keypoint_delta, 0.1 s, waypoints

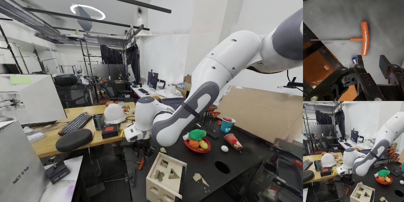R -50 470 384, -9 99 6, 95 10 -30, 29. Camera 564, 0 35 94, 100 -1 0

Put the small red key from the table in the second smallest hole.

R499523502501501500501501499
